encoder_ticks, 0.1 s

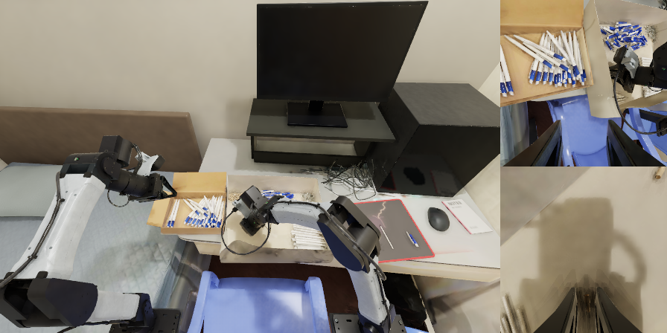R joints 47 120 81 -24 -6 -2, 320 37 15, 22 40 -89, 78 -62 -8, 18. L joints 3 80 91 -80 28 1, 285 266 269, 34 -45 -82, -15 -89 43, 39. Camera -105 -14 791, 70 4 -72, 3 -100 -3
2582,3414,2971,1769,1976,2023,18,2077,2956,3082,1138,2366,2062,39

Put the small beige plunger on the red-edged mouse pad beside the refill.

2582,3424,2966,1761,1978,2021,19,2077,2956,3082,1138,2366,2062,40
